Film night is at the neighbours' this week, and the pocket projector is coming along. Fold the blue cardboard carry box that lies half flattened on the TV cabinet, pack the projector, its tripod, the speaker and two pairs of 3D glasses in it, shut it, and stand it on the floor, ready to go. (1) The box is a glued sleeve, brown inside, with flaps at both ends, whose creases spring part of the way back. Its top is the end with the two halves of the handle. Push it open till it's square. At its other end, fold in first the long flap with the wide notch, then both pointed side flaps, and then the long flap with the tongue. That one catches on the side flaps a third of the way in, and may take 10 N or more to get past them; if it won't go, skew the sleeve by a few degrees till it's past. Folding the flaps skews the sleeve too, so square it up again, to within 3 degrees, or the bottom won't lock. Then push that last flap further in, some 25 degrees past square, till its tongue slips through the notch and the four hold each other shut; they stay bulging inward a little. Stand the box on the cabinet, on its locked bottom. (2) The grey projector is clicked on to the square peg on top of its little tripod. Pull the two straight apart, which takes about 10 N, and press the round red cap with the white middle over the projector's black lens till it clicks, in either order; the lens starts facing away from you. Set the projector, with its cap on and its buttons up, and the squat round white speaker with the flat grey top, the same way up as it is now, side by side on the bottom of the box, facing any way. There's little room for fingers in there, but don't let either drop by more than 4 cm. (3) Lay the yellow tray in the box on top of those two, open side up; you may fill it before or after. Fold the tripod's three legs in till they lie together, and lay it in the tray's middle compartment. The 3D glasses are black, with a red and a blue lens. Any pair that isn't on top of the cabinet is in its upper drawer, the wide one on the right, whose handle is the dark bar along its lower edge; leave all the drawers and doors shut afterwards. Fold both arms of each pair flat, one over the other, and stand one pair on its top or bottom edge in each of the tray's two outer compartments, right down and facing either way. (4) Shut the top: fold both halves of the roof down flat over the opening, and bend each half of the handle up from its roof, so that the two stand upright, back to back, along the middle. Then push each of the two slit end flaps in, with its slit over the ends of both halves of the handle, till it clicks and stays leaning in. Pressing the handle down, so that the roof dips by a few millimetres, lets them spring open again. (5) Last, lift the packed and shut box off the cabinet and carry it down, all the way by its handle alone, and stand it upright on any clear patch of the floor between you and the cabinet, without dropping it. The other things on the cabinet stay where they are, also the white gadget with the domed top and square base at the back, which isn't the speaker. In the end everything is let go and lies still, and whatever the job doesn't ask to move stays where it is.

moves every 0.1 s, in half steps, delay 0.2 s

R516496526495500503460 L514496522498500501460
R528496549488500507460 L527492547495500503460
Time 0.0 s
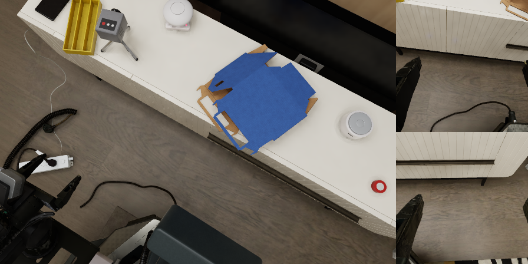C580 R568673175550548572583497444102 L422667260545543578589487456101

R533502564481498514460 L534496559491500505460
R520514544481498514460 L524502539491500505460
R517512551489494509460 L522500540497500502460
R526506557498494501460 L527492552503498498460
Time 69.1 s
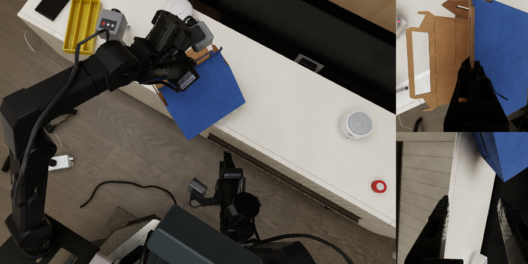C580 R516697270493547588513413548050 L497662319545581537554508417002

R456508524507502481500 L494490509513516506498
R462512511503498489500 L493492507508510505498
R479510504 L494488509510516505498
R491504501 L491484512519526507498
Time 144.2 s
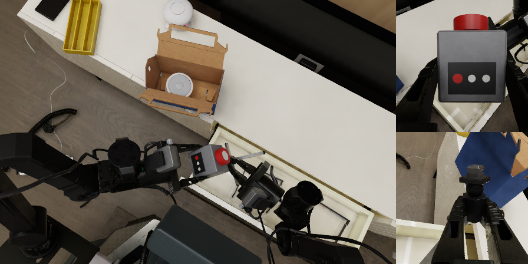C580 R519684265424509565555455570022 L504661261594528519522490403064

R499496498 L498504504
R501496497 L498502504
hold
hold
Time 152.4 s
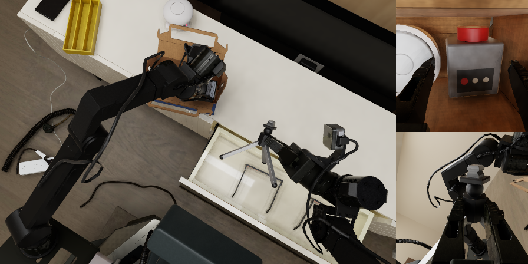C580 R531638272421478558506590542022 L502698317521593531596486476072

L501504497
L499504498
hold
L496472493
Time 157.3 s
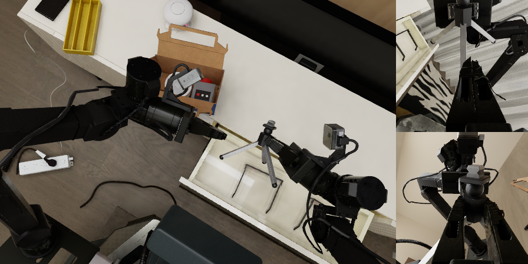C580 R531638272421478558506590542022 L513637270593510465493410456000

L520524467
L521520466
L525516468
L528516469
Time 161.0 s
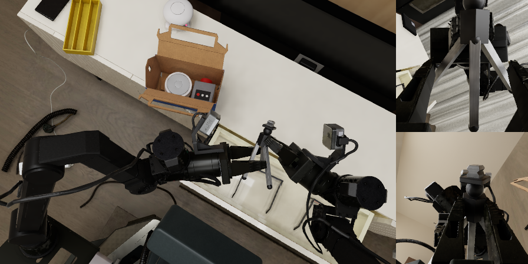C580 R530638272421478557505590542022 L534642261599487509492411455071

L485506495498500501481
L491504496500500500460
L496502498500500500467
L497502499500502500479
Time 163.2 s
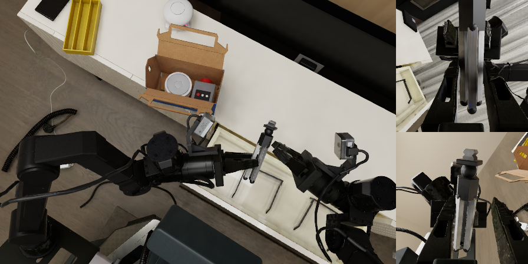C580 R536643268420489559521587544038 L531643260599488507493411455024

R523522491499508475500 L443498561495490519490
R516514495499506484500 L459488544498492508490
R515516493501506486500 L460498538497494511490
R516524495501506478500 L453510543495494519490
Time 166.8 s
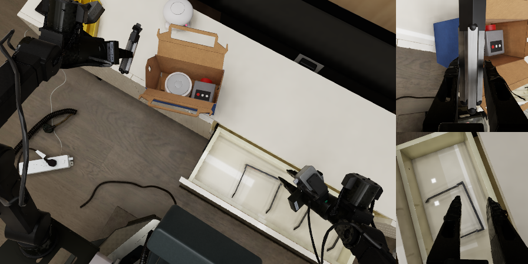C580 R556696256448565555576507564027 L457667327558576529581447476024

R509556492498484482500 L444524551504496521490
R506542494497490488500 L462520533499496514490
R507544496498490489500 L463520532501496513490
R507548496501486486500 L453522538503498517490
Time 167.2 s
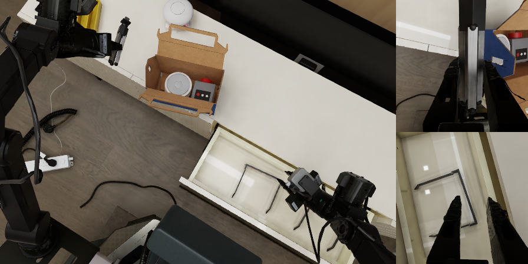C580 R557703255450570551571499571027 L449672334549582530587457478024

R509558495498484482500 L443526549505496520490
R506544494498490489500 L461522531501496513490
R504544495498488489500 L462522530501496513490
R505548497499482487500 L455522537503498517490
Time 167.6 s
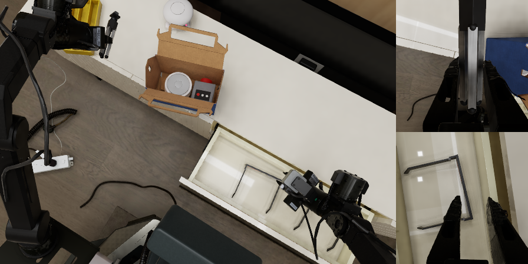C580 R558710255453575547564492576027 L441676341540586533591466478024

R507558496499480487500 L445526548507496519490
R502544496498488492500 L461524531503496512490
R503546493496488490500 L462524530501496513490
R507550496499484487500 L455524537503496517490
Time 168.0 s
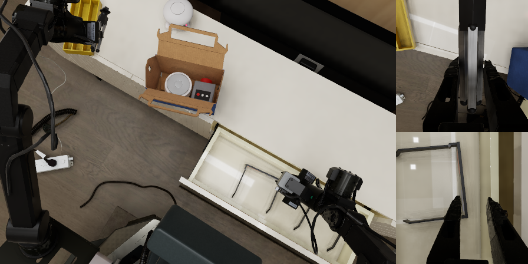C580 R559716255455578543554485583027 L433680347530589535595476480024

R506558494499480487500 L445528548507496519490
R501544494498488492500 L462524530503498512490
R500524496 L462524530503498512490
R501510497 L455526537506496517490
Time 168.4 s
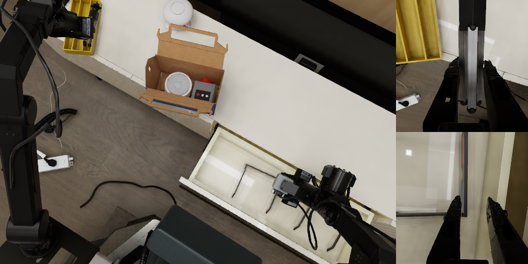C580 R560724254457581539543481588027 L425686354519591538598487482024

R502504499 L447526544507496519490
L462524530503498512490
L468520524504498510490
L471516522504498510490
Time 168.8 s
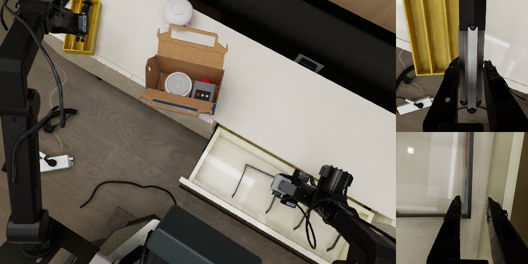C580 R560727254457582537542482589027 L416692361508591541599498485024

L472510524506498510490
L477508519505498509490
L481510514501498506490
L483508515503498505490
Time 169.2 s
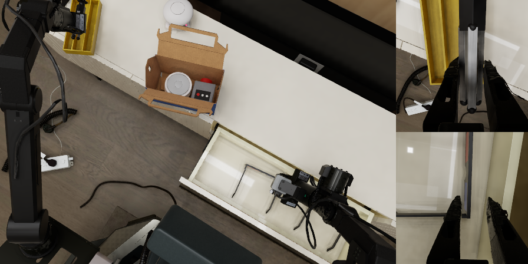C580 R560727254457582537542482589027 L412695365502591542599504486024

L485506514
L486504511503500505490
L486502511501500506490
L486504511
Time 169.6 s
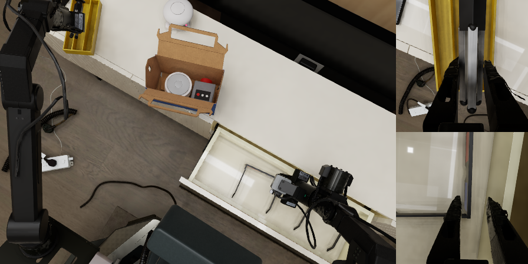C580 R560727254457582537542482589027 L408697367498590543599508488024

L490502506
L492500502
hold
L498496501
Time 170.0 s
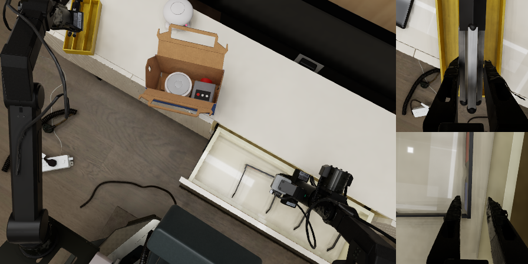C580 R560727254457582537542482589027 L407698369497590544599509488024

L498496501
hold
hold
hold
hold
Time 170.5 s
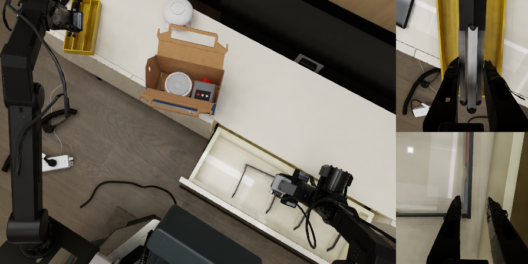C580 R560727254457582537542482589027 L406698369496590544599510488024

hold
R486520508497500502500 L498518501499498503490
R474536516493500504500 L494532501497498502490
R474534511493498504500 L498530501
R475536506495498503500 L501536497
R481532507 L503530498496500500490
R479532508 L506524499
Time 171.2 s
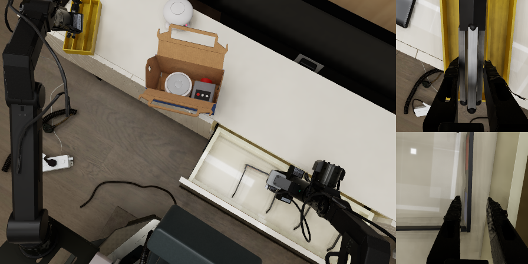C580 R557732256456583535542485589027 L405702369494590543599511489024

R484520505 L506516501
R487516506 L504516500
R490514506 L504514500
R490516506 L507516500
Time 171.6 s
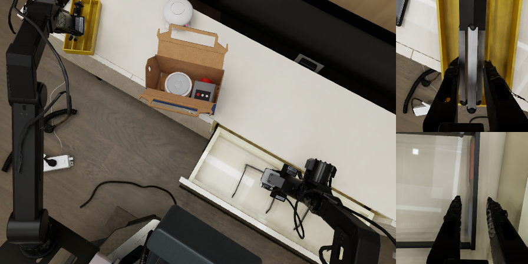C580 R555736257456583534542486590027 L404705369494591541599511489024

R489516505 L505518497
R491516505 L506516499
R490514506 L505516497497500499490
R491512505 L506514499
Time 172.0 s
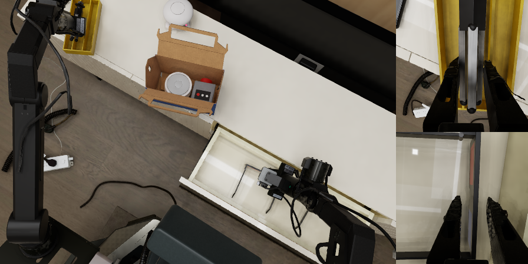C580 R553739258456583534542486590027 L405707369494591542599511488024

R494506501 L506510499
R497502502 L506506499
L506504499
L506504499
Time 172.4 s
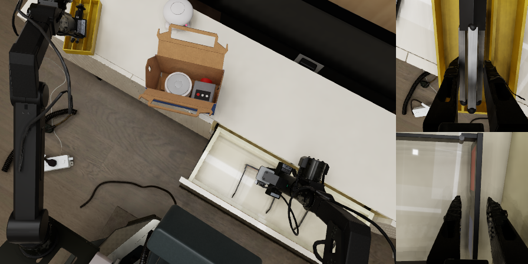C580 R552741259455583534542486590027 L404709369494591541599511488024

L506502499
L504502500
hold
hold
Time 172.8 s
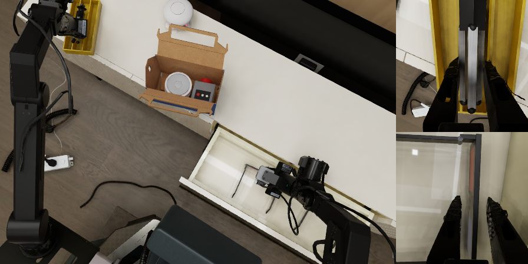C580 R552741259455583534542486590027 L405709369495591541599511488024

hold
R500500500500500500473 L503502498
R500500500500500500473 L506502499
R500500500500500500486 L504500500
hold
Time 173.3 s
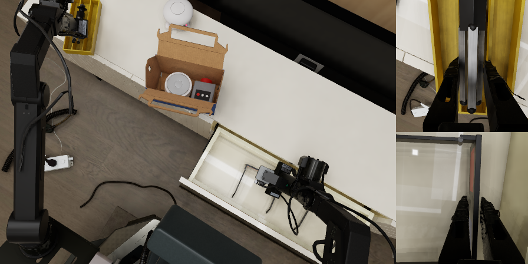C580 R552740259455583534542486589010 L405709369494591540599511489024

L503498501500500500514
L502500499500500500510
L503498501500500500507
hold
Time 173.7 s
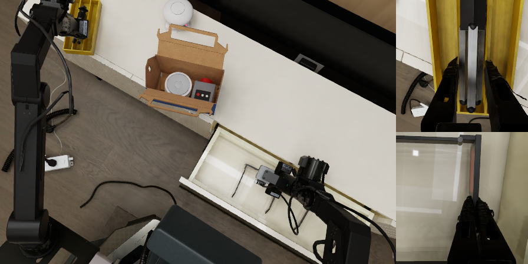C580 R552740259455583534543486589006 L406709369494591540599511489026

hold
hold
R500472496
R498442492
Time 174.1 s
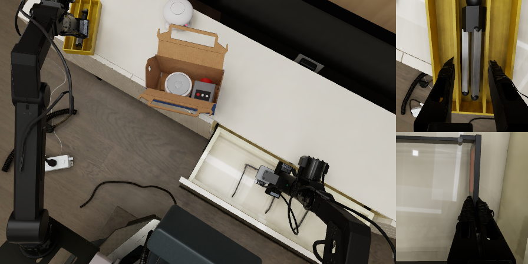C580 R552740259455583534542486589006 L406709369494591541599511489033

R498444492
R497426499
R495416496
R493426497
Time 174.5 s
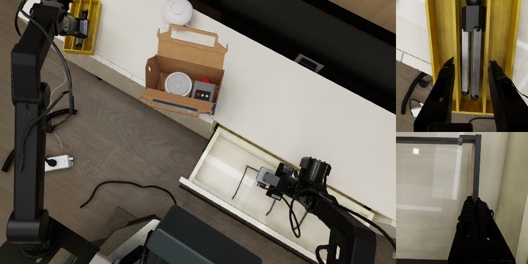C580 R552735258456583534542486590005 L406709369494591541599511489033

R491402496500502504496 L500472493
R487380490496506509496 L501442486
R478378495492512521496 L511418479500500496500
R474392507490518530496 L519414477500500493500
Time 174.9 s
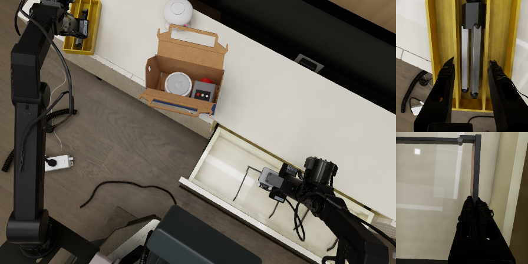C580 R551723256456584532543488590005 L406707368494592539599511489033

R479420511490518530496 L533434470499500487500
R481442507489516528496 L548452463498500482500
R486458504490512522496 L542472465498500485500
R487462506490514522496 L545476463497500483466
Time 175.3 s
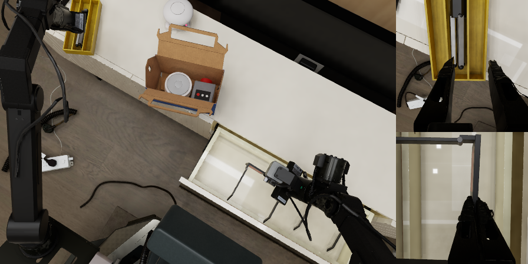C580 R546707256445577532553503585005 L412693363500592539599504489033

R484462505488516526496 L551474461495500480466
R486466504489512523496 L545476466497502483480
R488468503489514523496 L547472466498502482500
R486466504485516526496 L553472460496500479500
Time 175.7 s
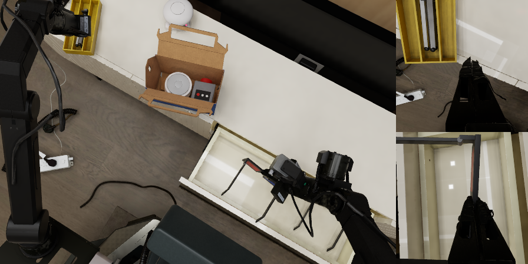C580 R543702258437571532558515580005 L420689357510592537599493490000

R488470503488514522496 L546476465497500483500
R489468505490514522496 L549472465497502483500
R485466502488516526496 L553472460496500482500
R487468501489512523496 L547476466497502483500
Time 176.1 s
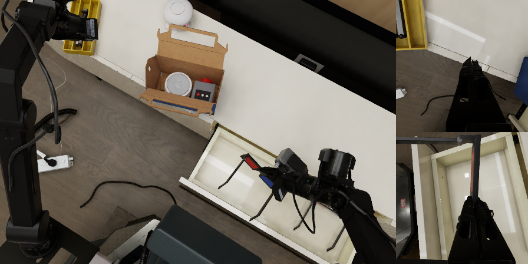C580 R541697259430564533562530573005 L429684350522591536598481490000

R488466503489512523496 L549474465498502482500
R486462504488516526496 L551474461496500479500
R488466503489514521496 L548478463497502483500
R487466501489512521496 L549474465498502482500
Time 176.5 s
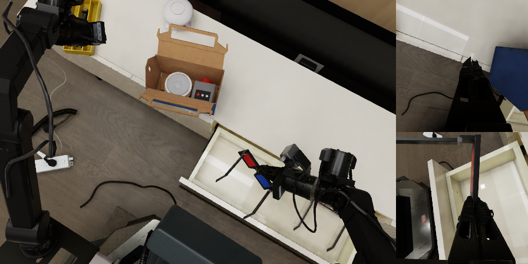C580 R538693260423553536562547562005 L440678343534588533594467491000

R484458505488514526496 L554474462496500479500
R488460503491512524496 L546476465497502483500
R487460501490512522496 L548474463498502482500
R483458503488514526496 L553474460497500480500
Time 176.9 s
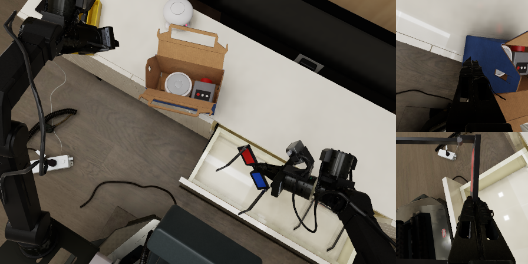C580 R536689262420545540560561552005 L450673337545584531589455492000

R485460502492512521496 L547478462497502483500
R484458501493512523496 L550476462498504482500
R482454502491514527496 L553476460496502479500
R484458501492512521496 L550478462496502482500
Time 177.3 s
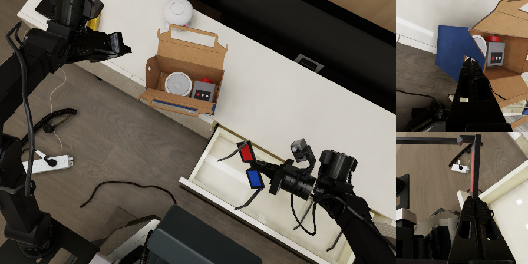C580 R533685263418536544554573541005 L459668330555578530583444493000

R484458501492510521496 L548478463498502482500
R482456502491512527496 L553476460497502480500
R484460501493510523496 L547480462498502482500
R483460499492510521496 L549478461497502480500
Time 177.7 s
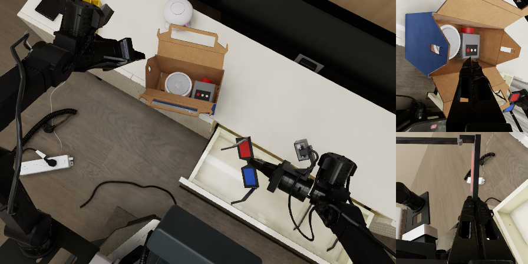C580 R531680265418527550546584530005 L469664323565571528575434494000

R483456499490514525496 L554478458496500479500
R483458499493510523496 L547480462497502483500
R482460497493510523496 L547480462498502482500
R481460500490512525496 L553476460497502480500
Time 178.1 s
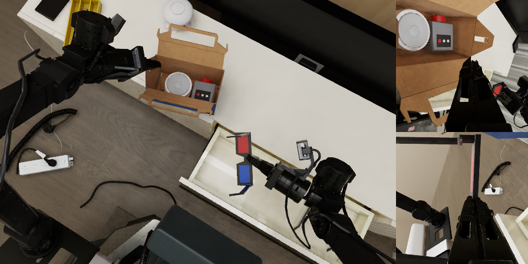C580 R528675266420519556536591520005 L478660317573563527566425496000

R485464498494510520496 L549482461498502482500
R485462498494510520496 L549480461497502480500
R484460501490512525496 L554480458496502479500
R483462499492510521496 L547482462498502482500
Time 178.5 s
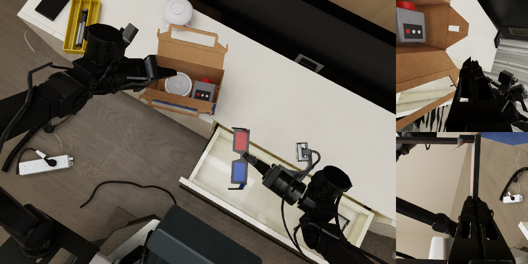C580 R525670267423510563522597511005 L489655310581553525555416498000

R482464497492510521496 L547482462498502482500
R481462500490512525496 L552478459496502479500
R482464497492508521496 L549482461496502482500
R480464498492508521496 L549486461497502483500
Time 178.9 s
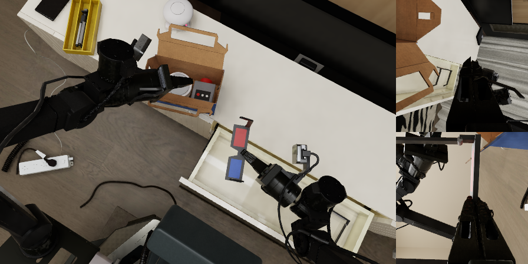C580 R523665269429504570507600502005 L499651303587542525543410500000

R484464501490510522496 L549488461497502483500
R483464499492510521496 L549492461497502483500
R488474496497504514496 L528498476496502490500
R491482494501498506496 L522500479498502492500
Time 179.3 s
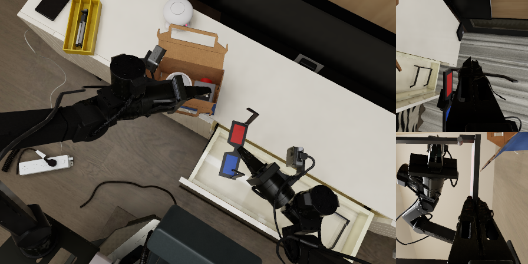C580 R521661270435499576492600495005 L508646296592530524531405501000

R497488495 L522496482498500492500
R497492495 L525498480498502492500
R497492495 L520502483499502494500
R497492495 L516502488
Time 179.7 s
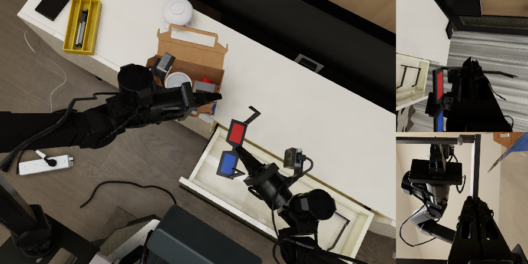C580 R520659270437496577489599495005 L512644293594525524525403502000

R498494497 L513502487498500497500
R501494497 L514500489499500494500
R501494497 L513500490
R500498500 L512504488498502497500
